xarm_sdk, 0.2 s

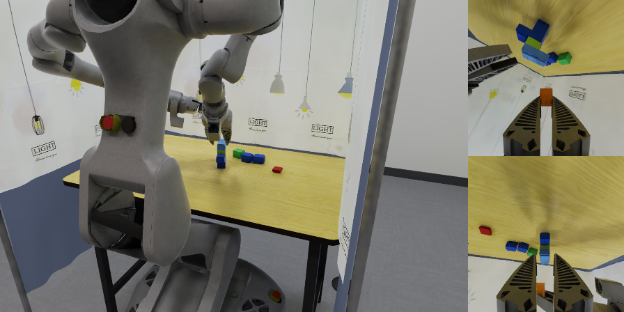R 443 36 123, 59 20 -78, -31 95 0, 44. L 563 70 183, 39 -87 -29, 79 48 -38, 28. Camera -604 -440 529, 86 35 -38, 37 -93 0
right.set_servo_cartesian([442.7, 36.2, 122.8, 179.8, 38.8, -161.8])
right.set_gripper_position(314)
left.set_servo_cartesian([563.2, 69.7, 183.3, -127.3, 61.6, 170.2])
left.set_gripper_position(201)

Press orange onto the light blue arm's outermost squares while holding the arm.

right.set_servo_cartesian([443.6, 35.3, 123.0, 180.0, 38.9, -161.5])
right.set_gripper_position(318)
left.set_servo_cartesian([541.3, 72.6, 179.5, -147.6, 71.4, 144.5])
left.set_gripper_position(1)
